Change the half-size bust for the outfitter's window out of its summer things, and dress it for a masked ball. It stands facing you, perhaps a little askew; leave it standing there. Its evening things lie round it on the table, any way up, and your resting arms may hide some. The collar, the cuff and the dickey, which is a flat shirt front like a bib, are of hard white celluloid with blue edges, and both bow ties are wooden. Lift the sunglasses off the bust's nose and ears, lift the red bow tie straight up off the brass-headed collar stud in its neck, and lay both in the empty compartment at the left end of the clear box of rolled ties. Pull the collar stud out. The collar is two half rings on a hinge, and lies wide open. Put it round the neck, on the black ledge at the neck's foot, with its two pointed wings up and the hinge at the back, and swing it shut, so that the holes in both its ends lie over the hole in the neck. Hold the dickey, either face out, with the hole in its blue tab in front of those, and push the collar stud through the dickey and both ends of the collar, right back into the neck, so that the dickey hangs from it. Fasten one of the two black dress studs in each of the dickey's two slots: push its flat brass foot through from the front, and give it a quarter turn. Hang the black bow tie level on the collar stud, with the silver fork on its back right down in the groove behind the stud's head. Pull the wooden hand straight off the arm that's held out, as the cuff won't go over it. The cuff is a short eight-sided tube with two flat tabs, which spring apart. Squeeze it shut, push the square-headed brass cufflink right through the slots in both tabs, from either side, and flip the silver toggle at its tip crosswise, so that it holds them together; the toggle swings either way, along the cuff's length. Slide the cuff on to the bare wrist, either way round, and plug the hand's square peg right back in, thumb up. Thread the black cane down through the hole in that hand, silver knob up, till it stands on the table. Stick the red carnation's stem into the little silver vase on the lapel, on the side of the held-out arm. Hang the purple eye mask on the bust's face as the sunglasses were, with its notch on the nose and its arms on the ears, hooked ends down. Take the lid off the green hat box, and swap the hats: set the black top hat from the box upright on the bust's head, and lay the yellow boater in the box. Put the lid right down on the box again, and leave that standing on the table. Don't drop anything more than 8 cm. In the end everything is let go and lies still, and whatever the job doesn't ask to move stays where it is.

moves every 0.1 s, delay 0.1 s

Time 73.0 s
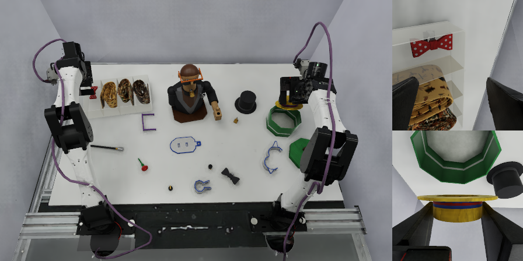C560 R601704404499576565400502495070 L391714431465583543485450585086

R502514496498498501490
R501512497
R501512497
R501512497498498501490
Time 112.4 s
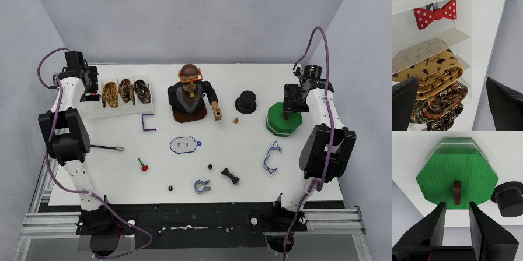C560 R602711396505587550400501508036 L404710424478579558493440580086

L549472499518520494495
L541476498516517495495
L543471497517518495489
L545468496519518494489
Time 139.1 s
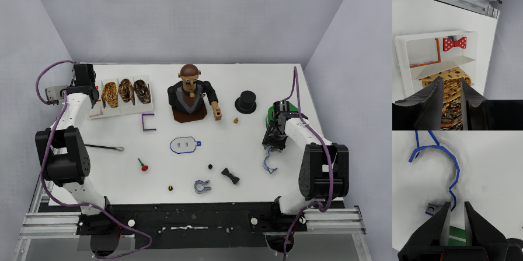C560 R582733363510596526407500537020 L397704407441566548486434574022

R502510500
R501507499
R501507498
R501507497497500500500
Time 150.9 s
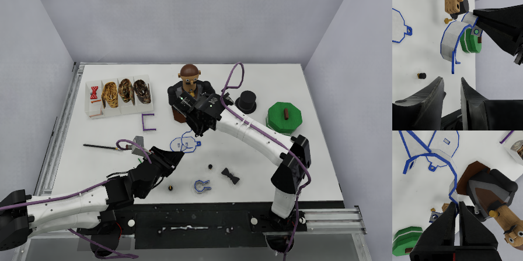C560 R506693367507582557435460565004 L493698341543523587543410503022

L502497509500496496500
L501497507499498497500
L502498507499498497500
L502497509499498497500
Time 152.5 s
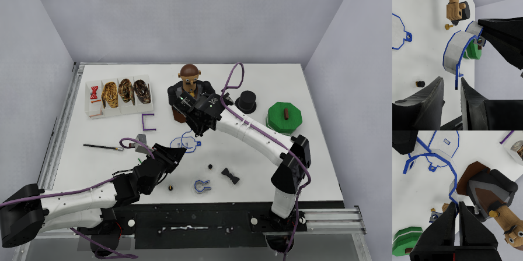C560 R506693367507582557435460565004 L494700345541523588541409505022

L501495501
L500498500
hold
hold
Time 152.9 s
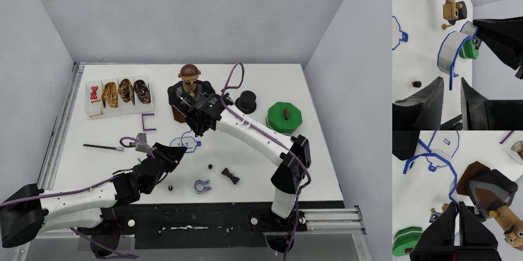C560 R506693367507582557435460565004 L495698345542522588540408505022

hold
L500500500500499500478
L500500500500499500478
L500500500500499500486
hold
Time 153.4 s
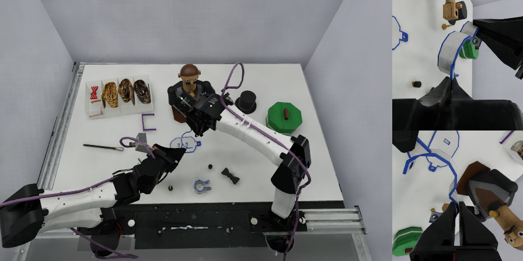C560 R506693367507582557435460565004 L495698345542522588540408505003

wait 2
L498501501
L498500502
L498501502
L498500501
hold
R500500500500500500524
R500500500500500500524
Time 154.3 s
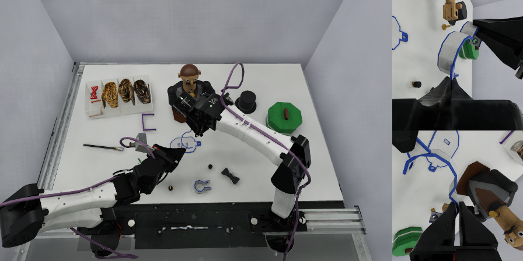C560 R506693367507582557435460565005 L495698345541522588539408505003

R500497498500500500521
R501495496 L502501499
R501492494 L503501498
R501489493 L503501498
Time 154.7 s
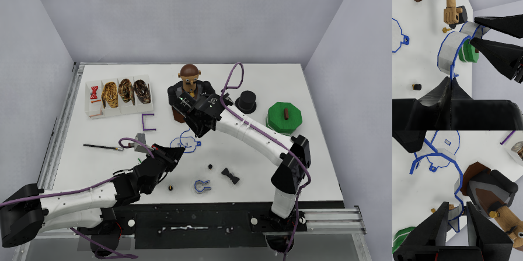C560 R506693367507582557434461565027 L494698346539522589539408505003

R500484492 L503501498
R500479491 L503501498
R498473491502502502500 L502501498
R497470490503502502500 L502501498
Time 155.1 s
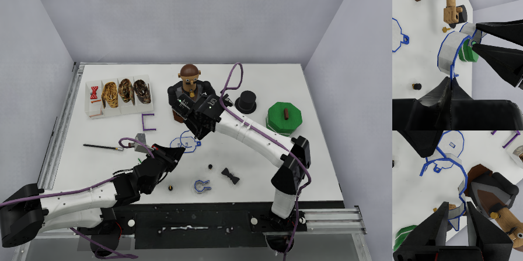C560 R505692363507583555433463564027 L494698346540522589539408505003

R499476494503503502500 L502501499
R502485498502503501500
R505492502502504500500
R504492505502503500500
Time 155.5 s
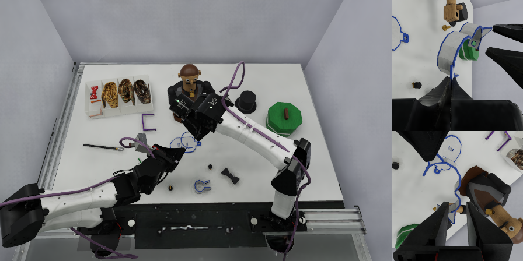C560 R504687360506583555433462564027 L495698345541522589539408505002

R502492506503503501500
R502491506503503501500
R501493506503503501500
R501495505503502500500
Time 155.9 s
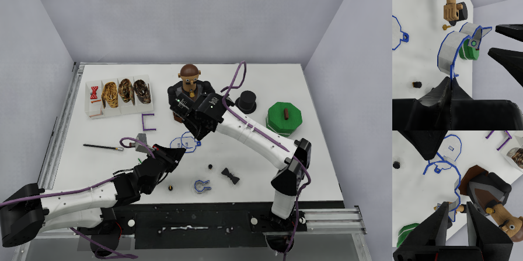C560 R504686360506583556434461564027 L495699345541523588540408505002

R501498504
R501501502
hold
hold
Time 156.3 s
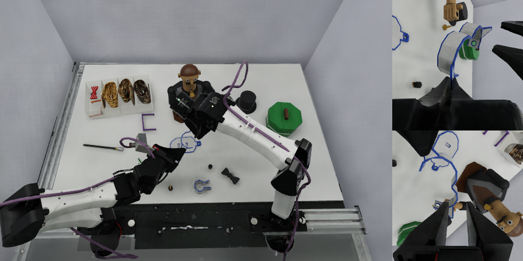C560 R505684361506582558435460564027 L495699345541523588540408505003

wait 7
R498502502501498499500 L499500500
R498502504502497498500 L499501499
R497502508505495497500 L496500501498499500498
R497502512507493495500 L492500503496498500498
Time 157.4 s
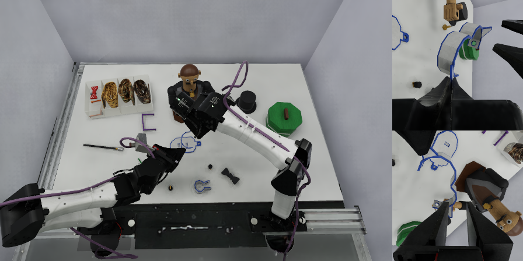C560 R505684362506581559434459564027 L495699345541523588540408505003

R496503518512489492500 L484497510493496498498
R495500524516486489500 L478493516490494496498
R496499527519485488500 L474492526489493495498
R497493529520485488500 L475494530488494495498
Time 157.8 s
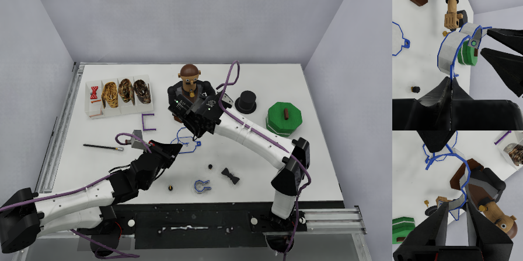C560 R504688366508575565426461554027 L491695350537524590536407510003

R498489526518487491500 L481501526488497497498
R498486523518488492500 L484503526488499497498
R499486522517489493500 L488504527488500497498
R501487521517489492500 L486502532488499496498
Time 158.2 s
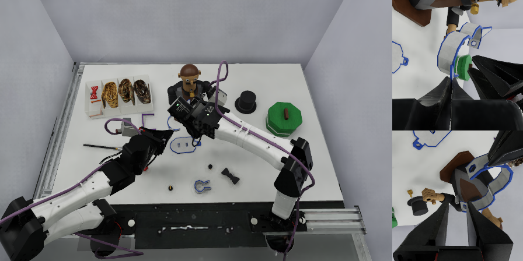C560 R503689371506565576416463538027 L483692361531530590531407520003

R500486518513492495500 L492502521491500497498
R500486519513493495506 L493500521491501496498
R499486520514492495506 L492500524491500496498
R501489520515491493500 L486498534490498496498
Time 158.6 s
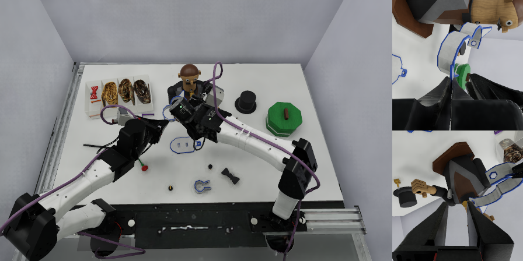C560 R503689375503556583410466527031 L479690370529535589527408528003

R501488516513493495500 L488500526492498496498
R499485517513493496500 L491501524492500496498
R499484518514493496500 L493500525492500496498
R500486518514492495500 L488498536491498496498
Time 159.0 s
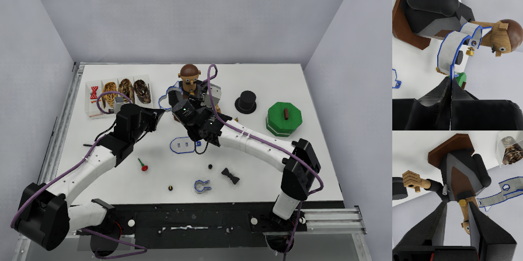C560 R503690379501549587406471517033 L475689380527539588523409534003

R501486516512494496500 L489498530493498496498
R499484517514492496505 L490499529493499496498
R499483518515492496505 L492501527493499496498
R499485517515491495500 L492500530493499496498
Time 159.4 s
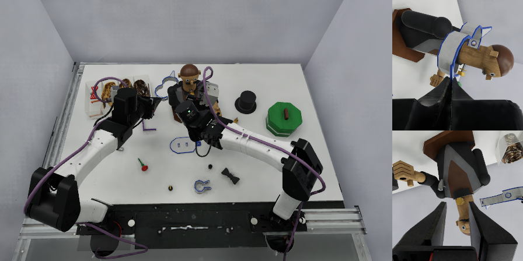C560 R503691382498541591403476508035 L472687392525543587520410539003

R499484522516490494500 L492500527494499497498
R497483523517488494500 L493501521494499497498
R497484523517488494500 L494501516495499497498
R494486520517486493500 L495502508495499497498
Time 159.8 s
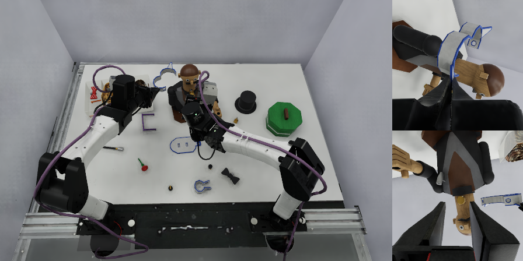C560 R505692388495531595401485500037 L469685402524545586518411542003

R491487517516486493500 L497504502496500498498
R490489514514486493500 L497505498496500498498
R490491512512487495500 L498503499497500498498
R491496511510488495500 L497503499497500498498
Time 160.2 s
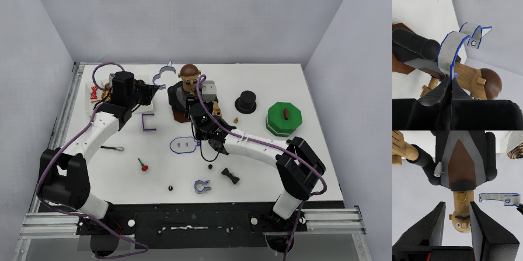C560 R506690392490520597401494491037 L469685403525546585517411543003

R492501509507489495500 L497503499
R491505508506490495500 L498503499
R491504506504491497500 L499502500
R491502504503493499500
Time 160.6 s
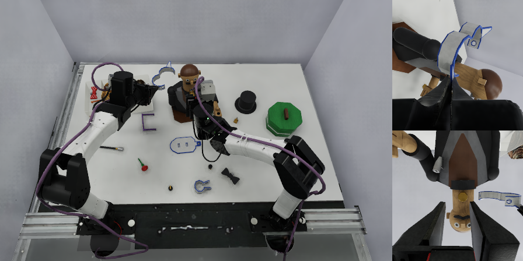C560 R506691394486516598401500485037 L468686403525547584516412545003

R492500503503494500500
R493499503503494501500
R493500502502494501500
R493501502502495500500
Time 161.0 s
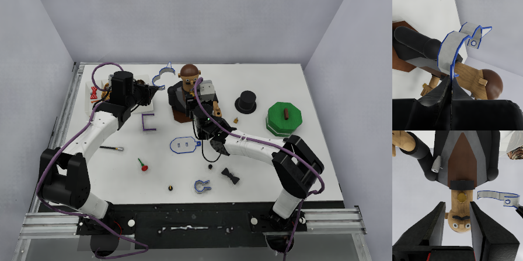C560 R506691394484515598401501483037 L468686403526548584515412545003

R494501502501496500500
R495501501501497500500
R497500500
hold
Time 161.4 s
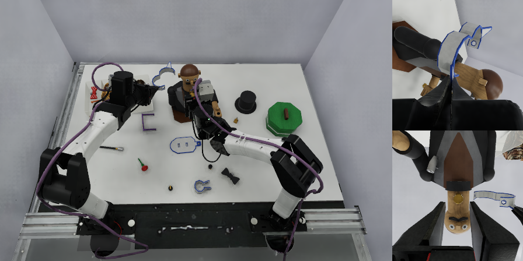C560 R504691395480514597402501480037 L468686403526548584515412545003

hold
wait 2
R501500503
R500500506
R499501511
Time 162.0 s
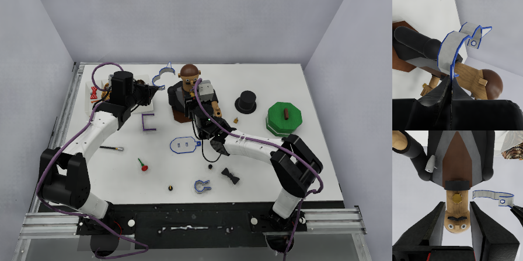C560 R504691395479513597402501479037 L468686403526548584515412545003

R496500515
R495496513
R493489513502499502500
R493486511503499503500
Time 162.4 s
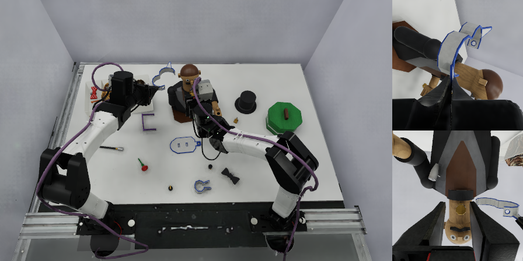C560 R505695398481516597402503480037 L468686403526548584515412545003

R492486512503499503500
R493488512502499503500
R493488512502499502500
R493487513502500503500
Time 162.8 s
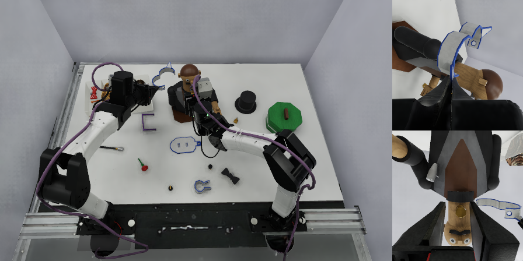C560 R504695400480516597402503479037 L468686403526548584515412545003

R493487511502500502500
R494488508
R495488504
R495488503
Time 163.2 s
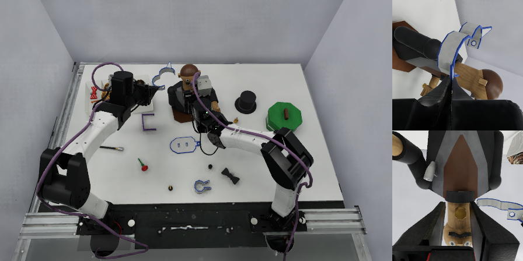C560 R504695402480515597402502480037 L468686403526548584515412545003

R495488503
R495488503
R496490503
R498497501500500500463
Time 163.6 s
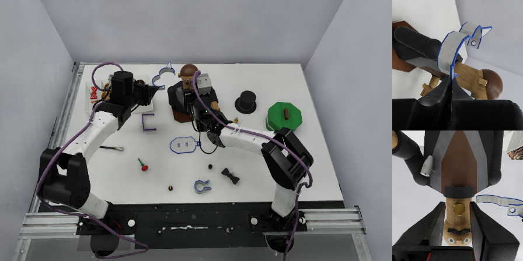C560 R503692403480513597402501480037 L468686403526548584515412545003

R500502499499500499463
R500504499499500499476
R501504499499500499485
R501504499499500499485
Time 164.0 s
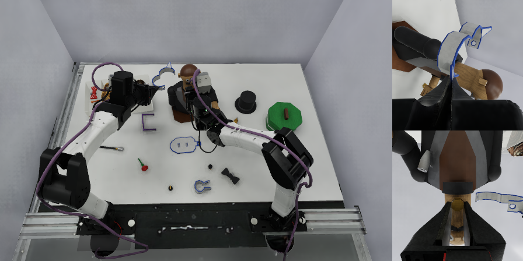C560 R502691404480513597402500479017 L468686403526548584515412545003

R501504499499500499485
R501504499
R501503499
R500504499
R501503499
R501503499
R500503499
R501503499
R501503499
R500503499
R501503499
R500503499
R501503499
R500503499
R500502497
R500502495
R501501493
R502501493
R502501493
R502501493
R502501493
R502501493
R502501493
R502501494
R501501497
hold
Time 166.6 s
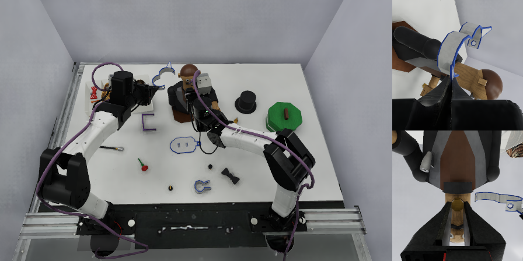C560 R503691402479513597402501479017 L468686403526548584515412545003

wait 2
R501500497
R501500494
R502500491
R502500490
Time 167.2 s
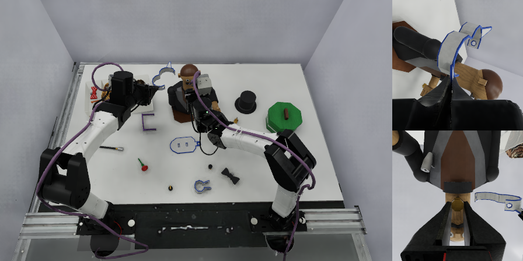C560 R503691401480514597402501479017 L468686403526548584515412545003

R501500490
R501500490
R501499490
R502498490
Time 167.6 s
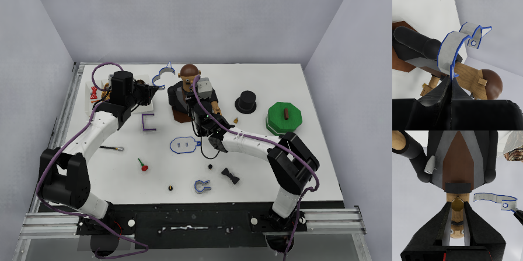C560 R504692397480515597402503479017 L468686403526548584515412545003

R503493488502500504490
R504486485504501506490
R503474484506501508490
R501467486508502510490
